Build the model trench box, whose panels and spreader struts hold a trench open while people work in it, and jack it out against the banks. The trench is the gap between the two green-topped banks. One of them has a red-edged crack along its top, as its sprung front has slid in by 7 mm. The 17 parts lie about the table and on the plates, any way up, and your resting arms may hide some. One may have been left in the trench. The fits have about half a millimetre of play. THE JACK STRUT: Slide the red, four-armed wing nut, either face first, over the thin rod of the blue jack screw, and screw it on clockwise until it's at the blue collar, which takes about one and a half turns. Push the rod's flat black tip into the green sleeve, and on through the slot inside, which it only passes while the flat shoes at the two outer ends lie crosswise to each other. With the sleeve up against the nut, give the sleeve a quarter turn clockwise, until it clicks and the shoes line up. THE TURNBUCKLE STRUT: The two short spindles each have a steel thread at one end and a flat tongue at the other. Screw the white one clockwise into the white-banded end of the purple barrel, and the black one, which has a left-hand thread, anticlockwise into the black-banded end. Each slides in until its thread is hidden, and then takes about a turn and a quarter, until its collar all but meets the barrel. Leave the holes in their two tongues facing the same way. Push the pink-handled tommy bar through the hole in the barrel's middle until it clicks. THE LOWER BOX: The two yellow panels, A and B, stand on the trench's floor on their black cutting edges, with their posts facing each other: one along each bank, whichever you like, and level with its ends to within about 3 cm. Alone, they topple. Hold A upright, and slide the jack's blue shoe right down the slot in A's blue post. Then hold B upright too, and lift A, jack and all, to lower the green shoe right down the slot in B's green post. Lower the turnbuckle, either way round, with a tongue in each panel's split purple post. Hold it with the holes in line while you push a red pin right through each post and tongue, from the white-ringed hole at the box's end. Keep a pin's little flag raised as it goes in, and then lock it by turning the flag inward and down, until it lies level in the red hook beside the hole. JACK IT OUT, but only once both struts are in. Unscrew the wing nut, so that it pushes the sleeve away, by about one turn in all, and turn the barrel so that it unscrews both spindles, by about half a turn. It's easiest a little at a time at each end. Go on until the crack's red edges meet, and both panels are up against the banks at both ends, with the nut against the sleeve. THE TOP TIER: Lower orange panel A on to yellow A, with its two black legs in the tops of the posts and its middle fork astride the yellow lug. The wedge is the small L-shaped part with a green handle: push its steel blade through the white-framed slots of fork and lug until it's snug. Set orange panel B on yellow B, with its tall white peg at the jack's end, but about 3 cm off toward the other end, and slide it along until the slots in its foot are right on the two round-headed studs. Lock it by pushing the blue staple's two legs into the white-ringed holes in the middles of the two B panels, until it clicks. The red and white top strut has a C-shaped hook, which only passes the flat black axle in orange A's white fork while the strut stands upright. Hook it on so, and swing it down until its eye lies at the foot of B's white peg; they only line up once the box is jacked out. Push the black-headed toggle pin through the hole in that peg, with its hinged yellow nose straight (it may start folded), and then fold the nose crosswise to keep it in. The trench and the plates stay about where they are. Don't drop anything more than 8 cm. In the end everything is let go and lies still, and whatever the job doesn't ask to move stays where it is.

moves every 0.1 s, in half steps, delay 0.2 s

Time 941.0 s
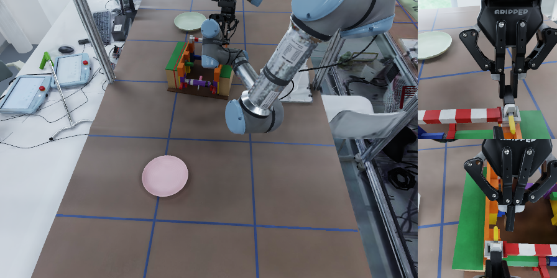C555 R522709570490586449402501521015 L515709558516570569597500478000

L502508502
L502508500
L502506500
L504504500
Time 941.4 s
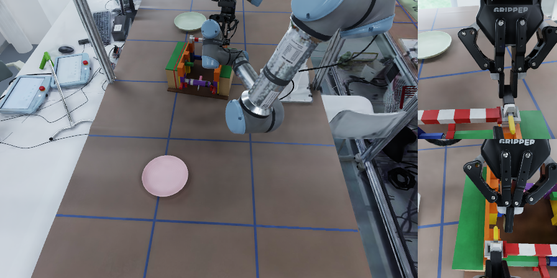C555 R522709570490586449402501521015 L515710558516570569597500478000

L506504498
L506502498
L506502496
L508500496
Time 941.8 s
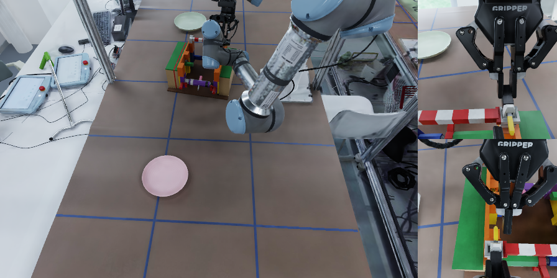C555 R522709570490586449402501521015 L516711558516570569597500478000

L508502496
L508502496
L508502496
L508500496
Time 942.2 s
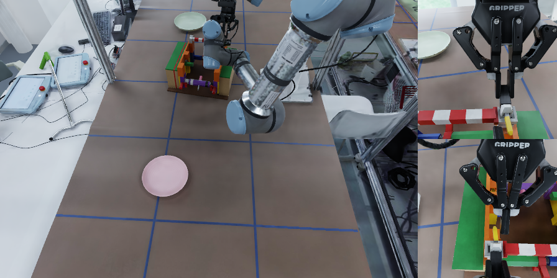C555 R522709570490586449402501521015 L516711558516570569597500478000

L508500496
L506500496
L506500496
L506500496
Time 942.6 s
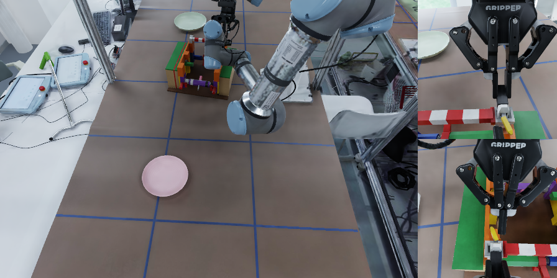C555 R522709570490586449402501521015 L518711558516570569597500478000

L506502498
L506502498
L506502498
L508500498
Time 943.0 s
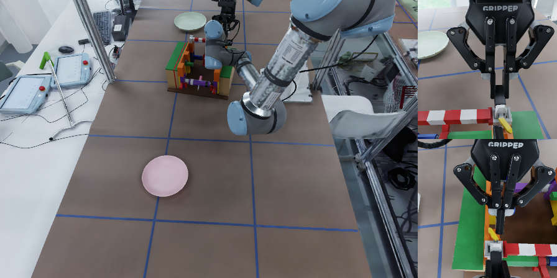C555 R522709570490586449402501521015 L518711558516570569597500478000

L508500498
L506500498
L506500498
L506500498
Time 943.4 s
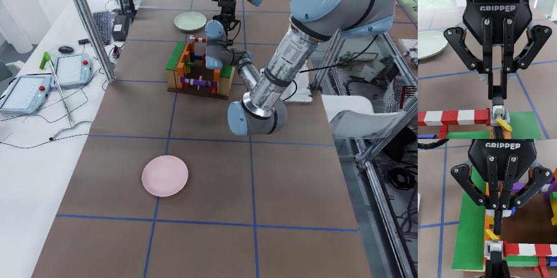C555 R522709570490586449402501521015 L519711558516570569597500478000

L506502498
L508502500
L508502500
L508500500
